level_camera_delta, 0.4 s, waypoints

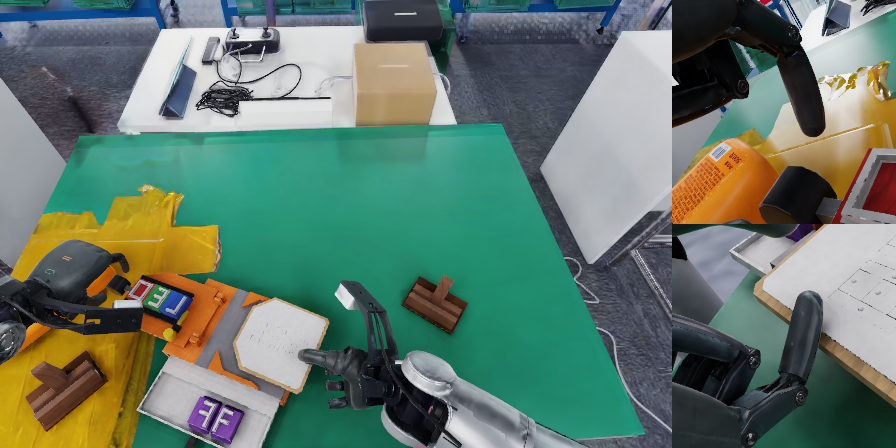R -42 642 196, -98 17 0, 17 97 15, 28, tips 75 130 61, 55 129 143, 33 95 74, 11 104 76, -11 113 68. L -399 637 330, 4 95 30, -55 27 -79, 47, tips 52 -122 99, 2 -144 152, -10 -96 73, -31 -98 75, -50 -97 68. Camera 734, 1 81 59, 100 -1 0

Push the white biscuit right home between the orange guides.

R498491500500500500505t499500500i500499500r500500500 L500500500500500500505t500500499i500500500m500500500
